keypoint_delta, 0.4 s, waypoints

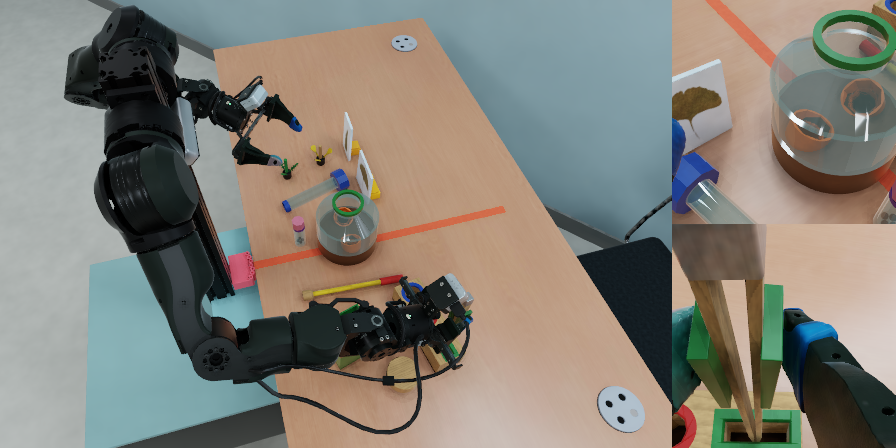R 210 732 328, 83 43 36, 41 -3 -91, 23. L -99 704 689, 89 31 -33, -35 0 -94, 92. Camera 922, 0 82 57, 100 0 0

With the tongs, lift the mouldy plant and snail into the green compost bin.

R502517500510500478491501519
